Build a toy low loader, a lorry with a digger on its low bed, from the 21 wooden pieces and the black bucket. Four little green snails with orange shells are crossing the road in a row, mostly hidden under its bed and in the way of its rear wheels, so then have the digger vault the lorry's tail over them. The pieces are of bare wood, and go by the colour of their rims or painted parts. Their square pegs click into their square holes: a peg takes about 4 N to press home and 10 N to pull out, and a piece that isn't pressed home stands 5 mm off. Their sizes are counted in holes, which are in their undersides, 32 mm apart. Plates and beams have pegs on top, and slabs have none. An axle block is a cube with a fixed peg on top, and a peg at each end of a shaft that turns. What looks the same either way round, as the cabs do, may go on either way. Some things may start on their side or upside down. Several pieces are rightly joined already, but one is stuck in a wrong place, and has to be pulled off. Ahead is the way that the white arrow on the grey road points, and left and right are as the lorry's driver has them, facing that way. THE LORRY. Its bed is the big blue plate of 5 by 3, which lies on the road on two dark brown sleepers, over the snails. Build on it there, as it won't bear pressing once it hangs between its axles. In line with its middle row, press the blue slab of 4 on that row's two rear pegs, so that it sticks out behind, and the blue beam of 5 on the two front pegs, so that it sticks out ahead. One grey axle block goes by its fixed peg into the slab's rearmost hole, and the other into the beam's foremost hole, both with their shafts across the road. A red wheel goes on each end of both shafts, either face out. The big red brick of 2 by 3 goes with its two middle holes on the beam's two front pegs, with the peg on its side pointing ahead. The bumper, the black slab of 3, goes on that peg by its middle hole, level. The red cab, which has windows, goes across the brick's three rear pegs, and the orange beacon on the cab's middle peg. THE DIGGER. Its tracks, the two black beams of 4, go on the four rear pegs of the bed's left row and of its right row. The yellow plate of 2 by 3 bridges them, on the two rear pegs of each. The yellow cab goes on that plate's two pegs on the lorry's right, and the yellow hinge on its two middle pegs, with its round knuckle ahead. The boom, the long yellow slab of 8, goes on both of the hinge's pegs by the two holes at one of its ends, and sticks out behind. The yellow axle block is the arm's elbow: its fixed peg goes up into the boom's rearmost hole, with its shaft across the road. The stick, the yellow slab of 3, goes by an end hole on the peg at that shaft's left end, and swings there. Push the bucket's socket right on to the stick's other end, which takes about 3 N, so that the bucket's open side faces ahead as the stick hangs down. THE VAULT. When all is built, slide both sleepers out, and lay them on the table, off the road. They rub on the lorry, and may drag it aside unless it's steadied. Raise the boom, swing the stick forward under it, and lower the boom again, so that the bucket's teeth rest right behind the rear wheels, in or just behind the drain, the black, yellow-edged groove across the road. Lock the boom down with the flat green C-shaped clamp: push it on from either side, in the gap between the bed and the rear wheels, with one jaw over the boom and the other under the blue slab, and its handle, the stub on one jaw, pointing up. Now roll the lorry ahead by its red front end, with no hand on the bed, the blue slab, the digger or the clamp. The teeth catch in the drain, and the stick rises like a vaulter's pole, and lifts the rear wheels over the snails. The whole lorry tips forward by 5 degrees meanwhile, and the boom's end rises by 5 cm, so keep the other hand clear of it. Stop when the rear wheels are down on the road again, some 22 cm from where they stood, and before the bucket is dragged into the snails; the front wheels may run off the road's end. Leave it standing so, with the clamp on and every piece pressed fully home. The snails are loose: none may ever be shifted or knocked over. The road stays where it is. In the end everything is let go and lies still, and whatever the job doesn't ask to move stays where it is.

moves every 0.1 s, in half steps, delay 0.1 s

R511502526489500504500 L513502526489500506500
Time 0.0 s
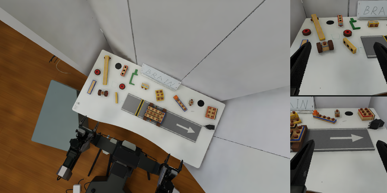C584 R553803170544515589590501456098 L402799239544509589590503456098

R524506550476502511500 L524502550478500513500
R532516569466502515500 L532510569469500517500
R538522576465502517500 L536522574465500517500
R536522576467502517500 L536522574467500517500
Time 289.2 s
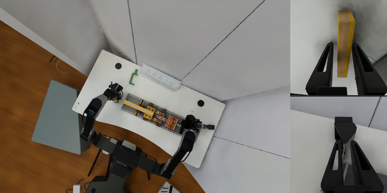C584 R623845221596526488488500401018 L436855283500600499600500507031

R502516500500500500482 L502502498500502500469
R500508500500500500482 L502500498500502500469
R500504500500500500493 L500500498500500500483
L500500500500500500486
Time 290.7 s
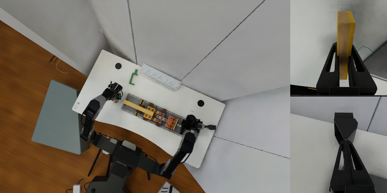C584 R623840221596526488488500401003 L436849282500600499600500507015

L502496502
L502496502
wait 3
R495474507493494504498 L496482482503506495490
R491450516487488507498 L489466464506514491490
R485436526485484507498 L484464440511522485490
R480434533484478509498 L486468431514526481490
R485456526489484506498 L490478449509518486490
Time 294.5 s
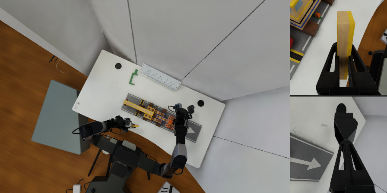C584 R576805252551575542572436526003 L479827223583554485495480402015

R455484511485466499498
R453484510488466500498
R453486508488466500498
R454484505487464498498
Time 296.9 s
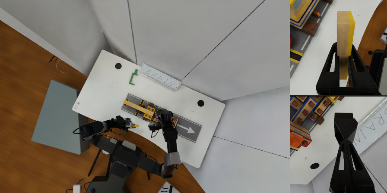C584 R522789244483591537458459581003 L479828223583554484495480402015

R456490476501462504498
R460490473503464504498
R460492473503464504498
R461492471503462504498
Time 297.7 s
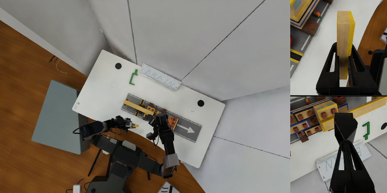C584 R507788234461589525425454548003 L479828223583554484495480402015

R467502468506462507498
R469506468507464507498
R467510468507464507498
R479504478503478505498
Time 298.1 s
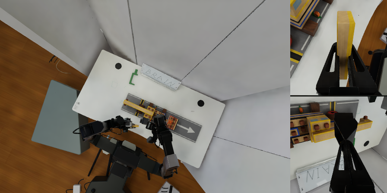C584 R501790228451586517418449525003 L479828223583554484495480402015

R485508485501488504498
R483514489503492504498
R481516488503490504498
R485512489502492502498
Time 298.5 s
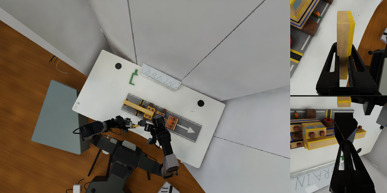C584 R498793226449585514418447519003 L479828223583554484495480402015

R488508490502494502498
R488508492502494502498
R489508494
R489510494
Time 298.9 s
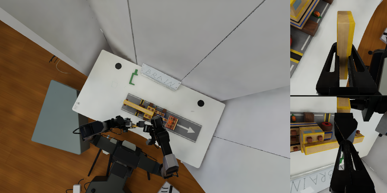C584 R496795225448584513417446516003 L479828223583554484495480402015

R491508494
R495504495
hold
hold
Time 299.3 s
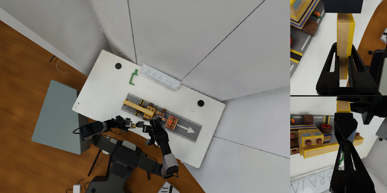C584 R495796224447584513417446515003 L479828223583554484495480402015

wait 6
R497506496498500500498
R495512495496498499498
R495510495
R498508498
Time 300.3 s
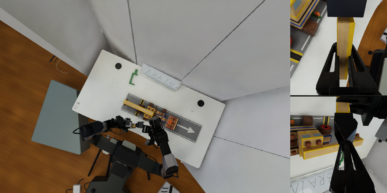C584 R494797224447584513417446515003 L479828223583554484495480402015

R498506498
R498506498
R496506501
R498508500
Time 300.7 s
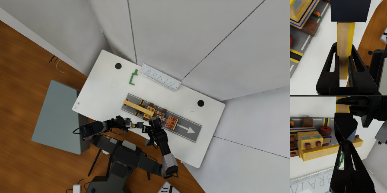C584 R494797223447584512417446515003 L479828223583554484495480402015

R494512499
R489516498
R487520498
R489520496
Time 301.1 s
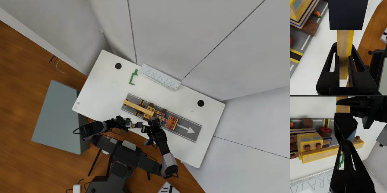C584 R492800223448584512417446515003 L479828223583554485495480402015

R489520496
R489520496
R488522492496500501498 L509486502503500493490
R488522490494498501498 L515474505504500489490
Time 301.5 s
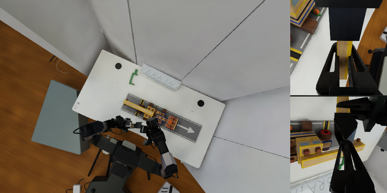C584 R491803223448584513417446516003 L478829223582555484495479402015

R490518492494498499498 L517472505503500487490
R494516491494498499498 L513476505504500489490
R494516489492498500498 L518470507503500487490
R493518487492496500498 L520466508505500485490
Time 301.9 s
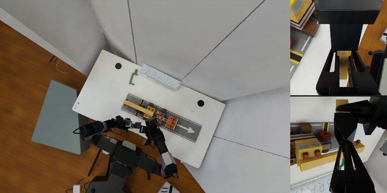C584 R490804222447584512417446516003 L479828223583553484494480402015

R493518487491496498498 L522462510505500485490
R495518487489496498498 L522462510505500485490
R493518487492496500498 L522462510505500485490
R496516491492498500498 L518468509505498487490
R497514495494498499498 L516474509504498489490
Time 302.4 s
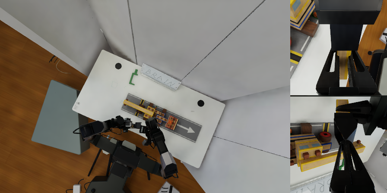C584 R490804222447584512417446516003 L479828223583554484494480402015

R499512494 L516474509504498489490
R499512494 L516474509504500489490
R497514495 L516474509506500489490
R497514495 L516474507504498489490
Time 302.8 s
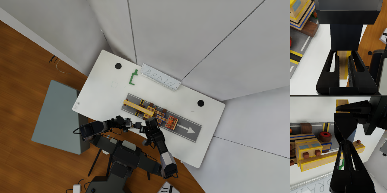C584 R490803222447584512417446516003 L479828223583553484494480402015

R496514493 L516476507504498489490
R496514493 L516474507504498489490
R496514493 L516476507504500489490
R496514493 L516476507504500489490
R496514493 L516476507504500489490
R497512495 L516474507504500489490
R497512495 L516474507504498489490
R500504498498500500498 L507490503501498496490
R502496502500502500498 L498504498500500500490
R500496502500500500514
